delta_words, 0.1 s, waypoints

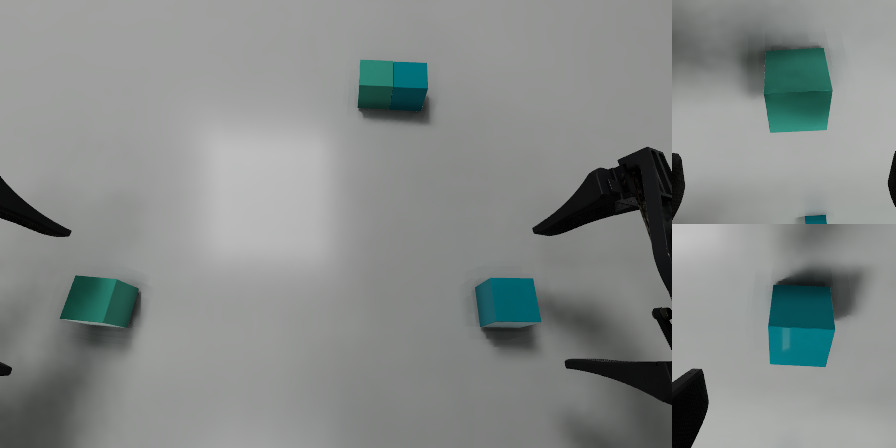R 181 206 210, -44 73 52, 1 59 -81, 100. L -247 192 204, 45 76 46, 16 -58 80, 100. Camera 495, -1 55 84, 100 2 0

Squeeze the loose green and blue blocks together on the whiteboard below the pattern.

R left 8 down 7 away 14 tipnear 2 cw 2 tipleft 3 L right 6 down 8 away 13 tipnear 2 ccw 2 tipright 3
